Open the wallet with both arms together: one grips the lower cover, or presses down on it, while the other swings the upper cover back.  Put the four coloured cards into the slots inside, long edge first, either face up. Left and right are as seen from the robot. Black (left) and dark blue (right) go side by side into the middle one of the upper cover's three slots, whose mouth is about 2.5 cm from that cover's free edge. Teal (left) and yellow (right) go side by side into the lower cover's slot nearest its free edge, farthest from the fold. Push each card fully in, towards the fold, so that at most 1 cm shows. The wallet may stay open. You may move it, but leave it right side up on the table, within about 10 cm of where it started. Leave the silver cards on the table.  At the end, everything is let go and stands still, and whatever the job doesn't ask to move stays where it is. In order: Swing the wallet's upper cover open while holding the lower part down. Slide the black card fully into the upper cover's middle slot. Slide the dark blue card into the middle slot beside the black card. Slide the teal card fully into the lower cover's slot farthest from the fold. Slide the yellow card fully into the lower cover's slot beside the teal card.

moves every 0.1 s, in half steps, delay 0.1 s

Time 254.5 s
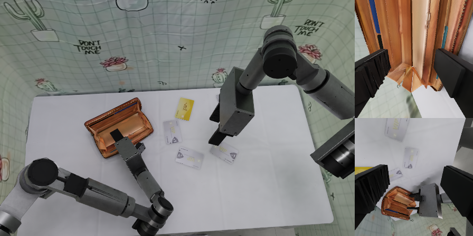C567 R524662308472593476488471405070e598622291 L450695313448545572522589460060e428627272

L508496496
L508496496
L506496498
L504496498
L504498496
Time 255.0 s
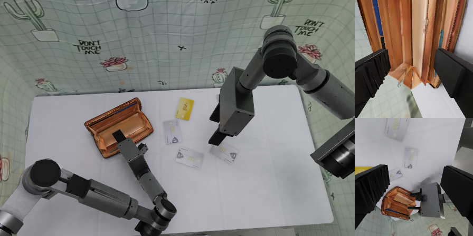C567 R524662308472593476488471405070e598622291 L452694312448546572522589460060e430627271

L506498496
L504498498
L504498498
L504498498
L504498498
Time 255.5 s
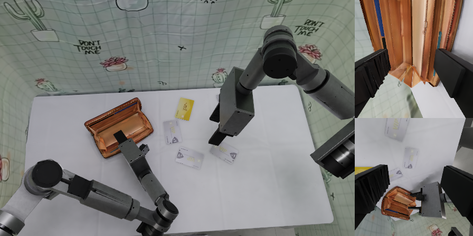C567 R524662308472593476488471405070e598622291 L453693312448546572522589459060e431627271

L502496498
L502496498
L504498498
L504498498
L504498498
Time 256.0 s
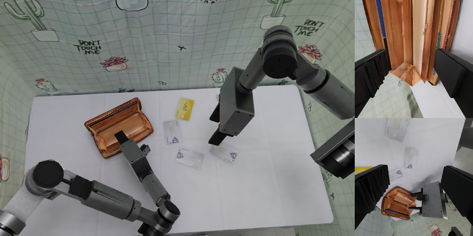C567 R524662308472593476488471405070e598622291 L454693311448546572522589460060e431627271

L504498498
hold
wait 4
R498502502e498500500
R498512508500508496500e494504498
R495524514502516492500e490508496
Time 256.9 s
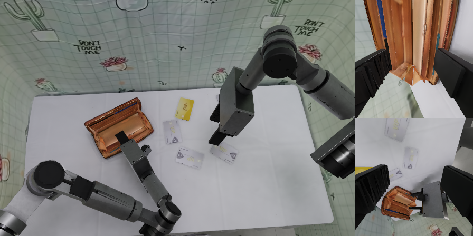C567 R524663309473593476485472405070e597622291 L454692311448546572522589459060e432627271

R493534520502524490500e486512495
R491542524505530486500e482514493
R491550530507536484500e476516491
R490554534507540484500e475520489
R490558534509542482500e471522487
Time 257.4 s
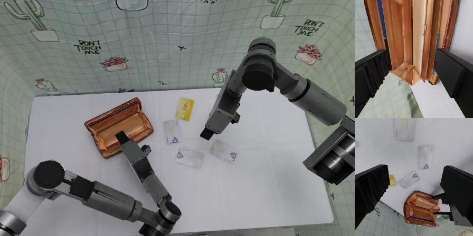C567 R522674317479597489452480414070e592626288 L454692311448546572522589459060e432627271

R490560536515546483500e469524482
R492560538517548485500e471526481
R490556538519548487500e469526480
R488550537523546489500e467526478
R486544535524544491500e467526476
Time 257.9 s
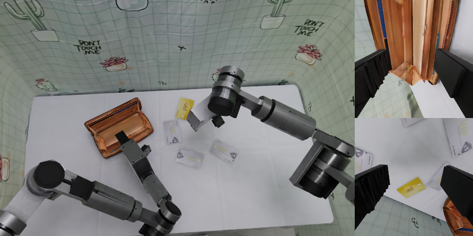C567 R519689328493599514417502445070e583632283 L454692311448546572522589459060e432627271

R484538535526544495500e467524474
R480530531528540499500e469524474
R479522527530536501500e469522472
R475514525530532503500e469520472
R471508521530528507500e471518475
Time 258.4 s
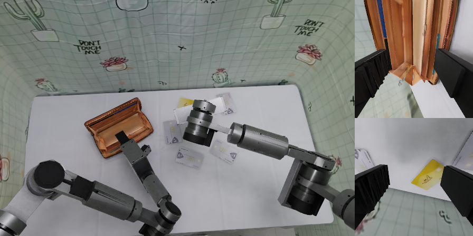C567 R514696338504591541402512483070e575638277 L454692311448546572522589459060e432627271

R469500516528522509500e475516475
R467498510524518509500e475512477
R468494508521516511500e477510479
R472492505520512509500e483510481
R478494503516510509500e487506485
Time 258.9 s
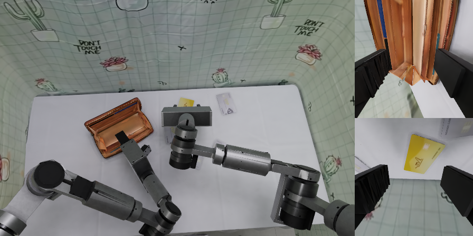C567 R506695342505579560400503503070e569642271 L454692311448546572522589459060e432627271

R482494501512506507500e491504490
R490496500506502502500e494502494
R496500500e498500498
hold
hold
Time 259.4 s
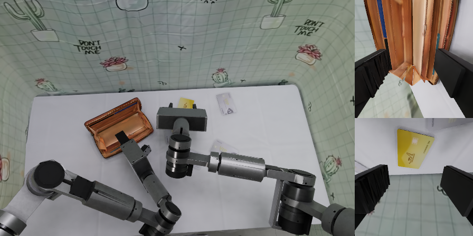C567 R503694342504576565400500506070e567642269 L454692311448546572522589459060e432627271

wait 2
R500508500
R500516498
R500516498
R500514498e507488516
R500514498e509486518
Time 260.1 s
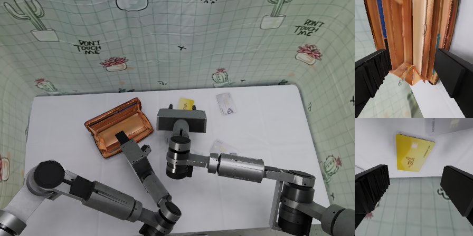C567 R502698340504577564400499506070e567643269 L454692311448546572522589459060e432627271

R502510502
R500510500
R500510500
R500508500
R500508498
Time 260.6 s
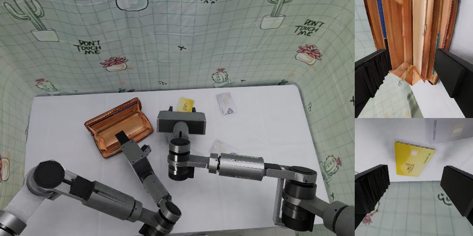C567 R503700341504576565400500506070e568641271 L454692311448546572522589459060e432627271

R500508498
R500508500e504496506
R500506500e504494508
R502504500
R502504500
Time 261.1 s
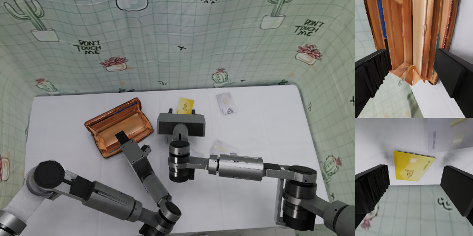C567 R503703340504577564400500506070e568641271 L454692311448546572522589459060e432627271

R500504500
R500504500
R500504500
R500506500
R500506500
